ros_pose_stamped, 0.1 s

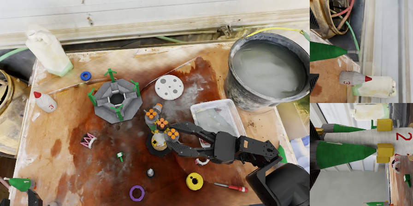R 322 -66 190, 32 95 1, -95 32 0, 42. L 199 407 81, 94 28 -18, 29 -96 0, 67. Camera 155 -5 761, 44 -3 -90, -7 -100 0
right_pose: {position: {x: 0.3224, y: -0.0658, z: 0.1904}, orientation: {x: -0.409, y: 0.571, z: 0.416, w: 0.578}}
right_gripper: {position: 0.0416}
left_pose: {position: {x: 0.1993, y: 0.4068, z: 0.0814}, orientation: {x: -0.760, y: -0.114, z: -0.633, w: 0.092}}
left_gripper: {position: 0.0675}

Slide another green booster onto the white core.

right_pose: {position: {x: 0.3224, y: -0.0658, z: 0.1893}, orientation: {x: -0.407, y: 0.573, z: 0.417, w: 0.576}}
right_gripper: {position: 0.0582}
left_pose: {position: {x: 0.1995, y: 0.4071, z: 0.0815}, orientation: {x: -0.760, y: -0.114, z: -0.634, w: 0.093}}
left_gripper: {position: 0.0676}
